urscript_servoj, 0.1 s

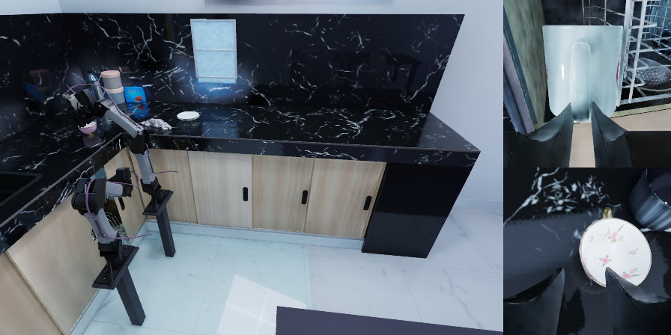R joints -1 93 135 -66 19 -5, 372 -294 95, 86 -33 -38, -27 -94 20, 40. L joints -80 83 41 20 -62 69, 218 -60 -165, 94 -28 -17, -18 2 -98, 17. Camera -712 956 649, 10 -85 -52, -99 -12 0
servoj([-0.0144, 1.6205, 2.3596, -1.1527, 0.3248, -0.0842]) # right
rq_move(137) # right
servoj([-1.3987, 1.4505, 0.7240, 0.3494, -1.0775, 1.2010]) # left
rq_move(206) # left

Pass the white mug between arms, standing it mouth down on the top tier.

rq_move(133) # right
servoj([-1.3533, 1.5137, 0.8409, 0.2740, -1.0597, 1.2032]) # left
rq_move(255) # left
